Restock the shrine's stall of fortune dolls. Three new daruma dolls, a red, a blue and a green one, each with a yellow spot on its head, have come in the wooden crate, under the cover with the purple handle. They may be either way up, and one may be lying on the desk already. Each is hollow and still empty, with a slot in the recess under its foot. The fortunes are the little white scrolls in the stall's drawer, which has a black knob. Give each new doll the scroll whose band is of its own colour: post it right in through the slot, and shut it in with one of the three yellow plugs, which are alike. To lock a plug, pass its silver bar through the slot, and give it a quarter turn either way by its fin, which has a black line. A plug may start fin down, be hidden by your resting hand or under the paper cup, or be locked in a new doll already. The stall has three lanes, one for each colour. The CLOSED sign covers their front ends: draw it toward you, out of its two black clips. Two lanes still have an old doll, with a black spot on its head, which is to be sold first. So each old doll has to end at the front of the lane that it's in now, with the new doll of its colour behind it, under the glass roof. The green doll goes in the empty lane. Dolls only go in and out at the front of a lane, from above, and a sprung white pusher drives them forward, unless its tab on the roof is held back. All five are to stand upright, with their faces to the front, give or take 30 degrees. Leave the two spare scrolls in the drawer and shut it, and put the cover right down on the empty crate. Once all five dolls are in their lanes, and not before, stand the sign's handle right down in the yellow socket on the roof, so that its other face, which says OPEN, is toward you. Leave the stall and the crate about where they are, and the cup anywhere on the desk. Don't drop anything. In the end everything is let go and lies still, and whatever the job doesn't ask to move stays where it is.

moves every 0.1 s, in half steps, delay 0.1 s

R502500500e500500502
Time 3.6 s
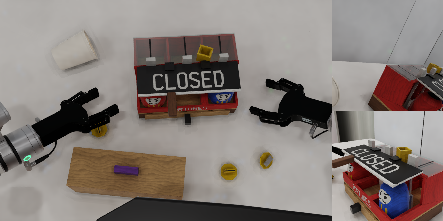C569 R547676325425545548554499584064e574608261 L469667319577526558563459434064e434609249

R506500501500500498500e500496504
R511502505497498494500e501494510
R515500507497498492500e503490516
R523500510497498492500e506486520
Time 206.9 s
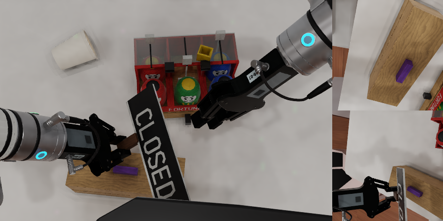C569 R511620291438574473573567517024e601562278 L485644290555581517480493598016e395557253

L543488510530534497490
L529492505518520498490
L516496503508510499490
L508496499
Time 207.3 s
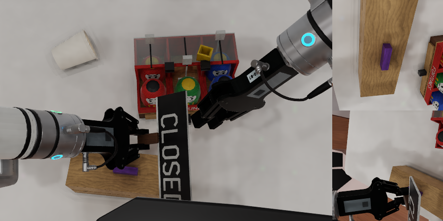C569 R511620291438574473573566517024e601562278 L491643292559578519497478598016e396560254

hold
hold
hold
R492512497
R483524491500500504500
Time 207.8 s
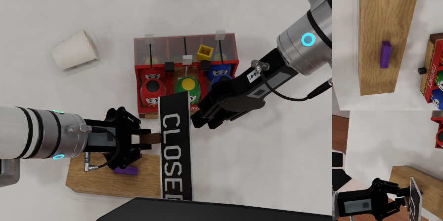C569 R511621291439574474573566517024e601563278 L491643292560578519497478598016e396560255

R475530488
R473534488500498504500
R471528491
R475524490
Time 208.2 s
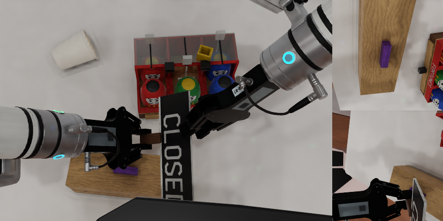C569 R506627289437573473571568518024e600567278 L491643292560578519497478598016e396560255

R483516493
R489510495
R494504499500502500477
R496502500500500500477
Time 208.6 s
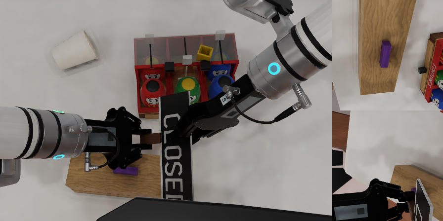C569 R504629287437573473571568518012e598569279 L491643292560578519497478598016e396560255

R498500500500500500489
hold
hold
hold
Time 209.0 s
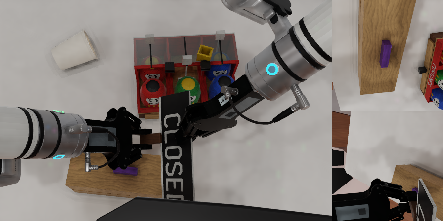C569 R503629287437573473571568517004e598569279 L491643292560578519497478598016e396560255

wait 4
L500500500500500500519
L500500500500500500519
L500500500500500500515
hold
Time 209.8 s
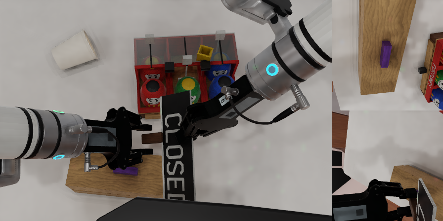C569 R504630288437573474571568518004e598569279 L491643292560578519497478598033e396560255

hold
hold
hold
L492488497
L481474494
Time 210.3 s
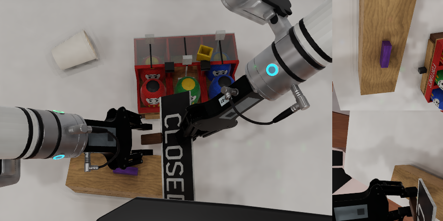C569 R503629287437573473571568518004e598569279 L491642291560578519498478598033e395558253

R503500512493510495497 L447468493
R506500524489522489497 L421470493
R512500545480540482497 L393488496496494502500
R516498565474556476497 L379504495496492502500
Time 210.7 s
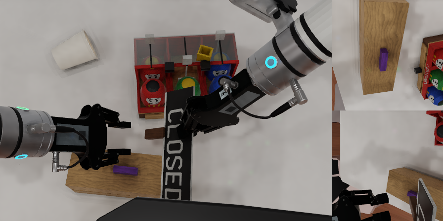C569 R505629292439575477578562496004e597566280 L478635291561577519501475597033e390552244

R517496573472562474497 L405512491494490501500
R514496571472562476497 L439510489492492501500
R514496571474564478497 L474504496
R514494571476566480497 L490502499
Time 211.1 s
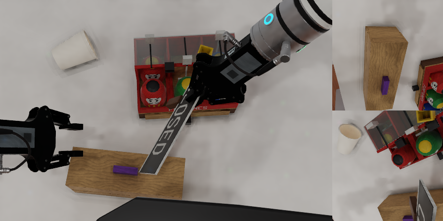C569 R508630307444582487573541445004e595559283 L464636290559578519497478597033e387551233

R516494571476566484497
R517494573478566484497
R516496571479568486497
R512492571481568488497
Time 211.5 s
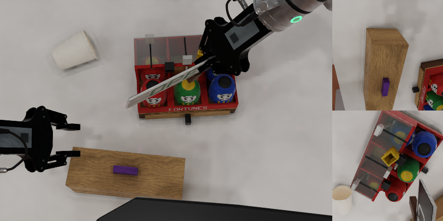C569 R512629321451587498537519409004e591553285 L464636290559578519497478598033e386551233

R517494573481568490497
R512494571483568493497
R512498565484566495497
R512498561486564495497
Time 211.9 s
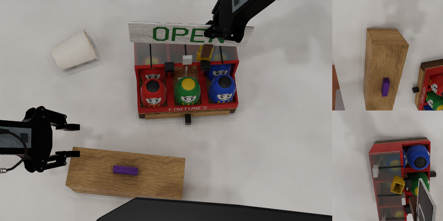C569 R516629336458590509485503401004e586549287 L464636290559578519497478598033e386551233

R503508538494536497497
R495516514500508500497
R500522502
R502522500
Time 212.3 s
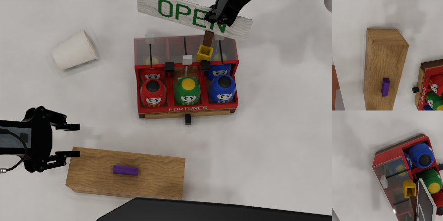C569 R517631341461591513468499405004e583549288 L464636290559578519497478598033e386551233

R500516500
R500512498
R500506500
R502504500
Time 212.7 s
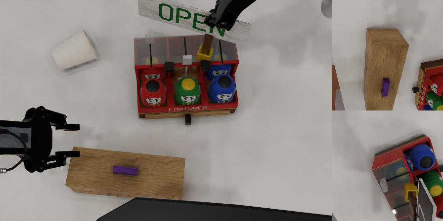C569 R517633341461591513468499405004e583551288 L464636290559578519497478598033e386551233

hold
hold
R498506500500500498497
R498512500500500496497
R496508498
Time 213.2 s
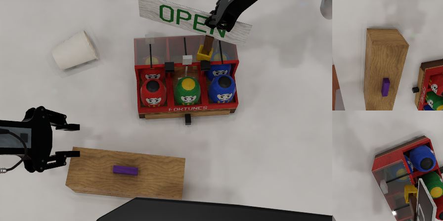C569 R517634340462592513468499405004e582551289 L464636290559578519497478598033e386551233

R498508500
R498510500
R500514500
R500510500
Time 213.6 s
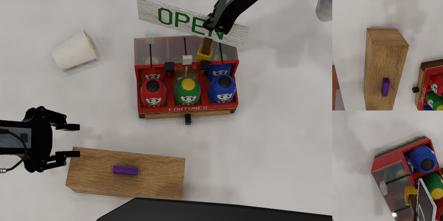C569 R516636340462592513468500405004e581552289 L464636290559578519497478598033e386551233

R502510500
R502512500
R502514500
R502512498
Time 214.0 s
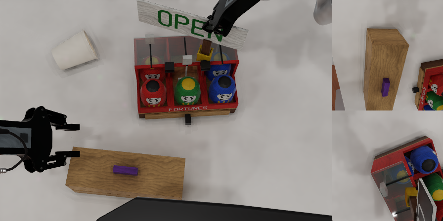C569 R516638340462592513468500405004e581553289 L464636290559578519497478598033e386551233

R502512500
R502514500
R502516500
R502512500
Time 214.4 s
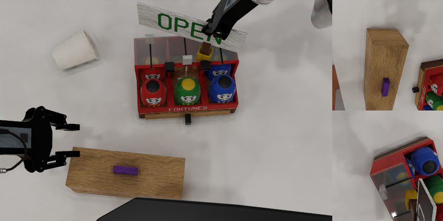C569 R516640340462592513468500405004e581554289 L464636290559578519497478598033e386551233

R502510500
R502512500
R502514500
R502510500
